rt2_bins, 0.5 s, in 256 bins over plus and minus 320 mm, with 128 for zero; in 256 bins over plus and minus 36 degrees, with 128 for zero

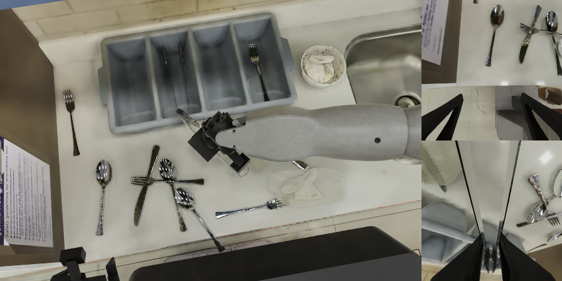R 446 0 111, 26 15 -95, -60 80 -4, 23. L 186 303 110, 57 -1 -82, 1 -100 1, 89. Camera 177 33 991, 29 -5 -96, -16 -99 0

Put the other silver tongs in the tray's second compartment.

0 184 138 134 136 134 42 255 128 128 128 128 128 128 2
